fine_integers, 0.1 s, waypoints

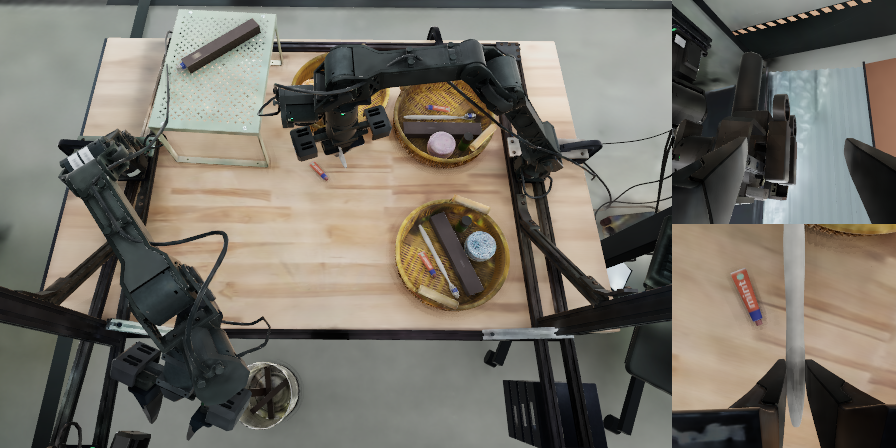R -13 -20 127, 7 1 -100, 31 -95 1, 10. L -514 222 217, -74 31 -60, -37 -93 -2, 56. Camera -438 -11 854, 34 0 -94, 0 -100 0
-1286,-1974,12703,-30972,-4965,-1130,1035,-51355,22200,21735,-26094,4913,13032,5552

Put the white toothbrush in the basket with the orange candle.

11207,-3082,11782,-30161,264,-1096,0,-51368,22198,21747,-26108,4976,13004,5646
